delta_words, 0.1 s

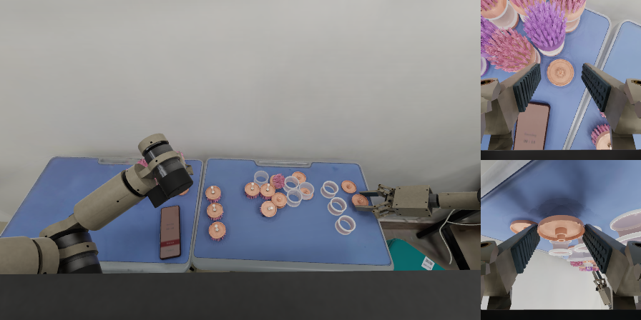R 402 688 347, -62 70 35, -49 0 -87, 50. L -208 642 406, -11 93 34, 94 -1 33, 48. Base. Head 0 53. Camera 721, 0 80 60, 100 0 0

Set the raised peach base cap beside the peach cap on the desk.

R right 1 down 3 close 13 L right 0 open 1 B500500500
